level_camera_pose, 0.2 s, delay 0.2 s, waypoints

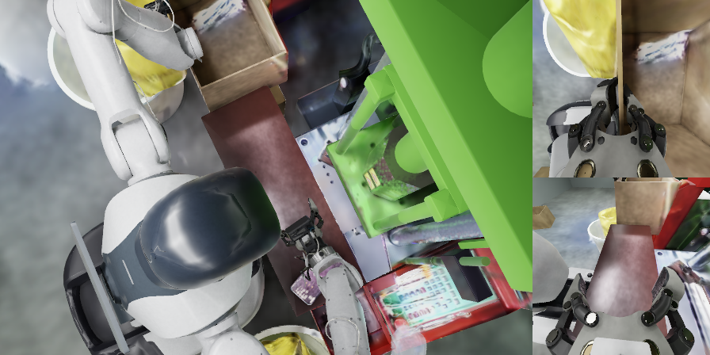R 62 1448 135, -53 26 81, 84 0 55, 120. L -259 1457 642, -18 85 50, 92 -4 40, 5. Camera 1691, 0 99 15, 100 0 0
R516862284447526581584500555120 L435864410482585550592496540005

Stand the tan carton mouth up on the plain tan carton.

R516862284447526581584500555121 L436878409479582553591497540000
